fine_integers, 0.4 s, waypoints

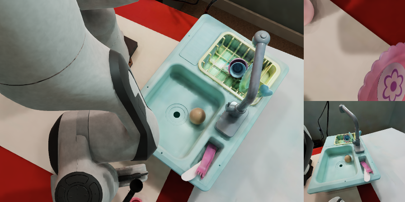R 188 -287 92, -8 10 -99, -77 -63 0, 6. Camera 300 -257 828, -14 25 -96, 87 49 0
18842,-28700,9243,-27822,13181,1797,556

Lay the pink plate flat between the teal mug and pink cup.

20415,-27448,6700,-27633,13446,1924,0
